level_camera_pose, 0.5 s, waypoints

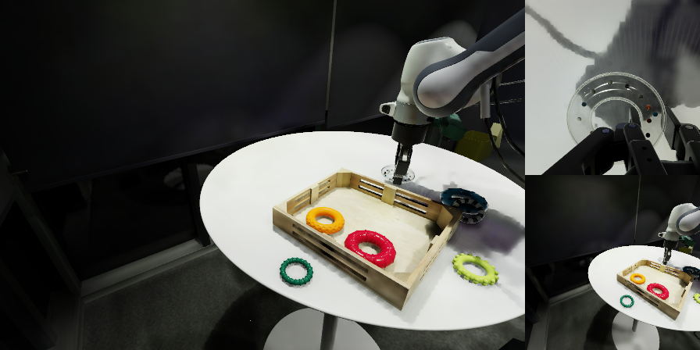R 366 366 628, 0 100 1, -43 1 -90, 27. Camera 396, -2 48 88, 100 4 0
R592591407500600501457501410027

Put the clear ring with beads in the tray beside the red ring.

R589571400500600500465500406000
